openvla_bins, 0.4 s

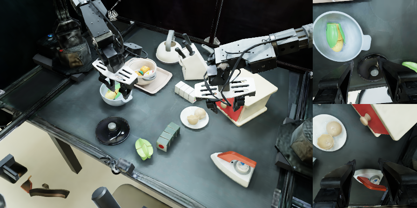R 204 16 664, 28 49 82, 96 -8 -28, 43. L -123 -35 745, 8 57 82, 82 44 -38, 49. Camera 631, 0 -67 -75

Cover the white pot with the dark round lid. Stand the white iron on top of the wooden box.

133 145 111 103 90 89 169 120 152 114 124 130 132 202
